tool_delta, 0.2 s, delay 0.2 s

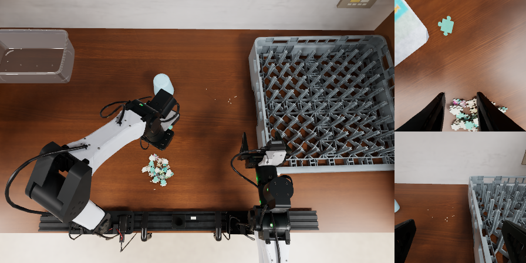R 195 709 214, -5 9 99, 100 2 5, 94. L -114 829 231, 7 100 0, 87 -7 -49, 35. Camera 885, 1 95 30, 100 -1 0

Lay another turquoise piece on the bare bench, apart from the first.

R500500500 L471507495496499545501
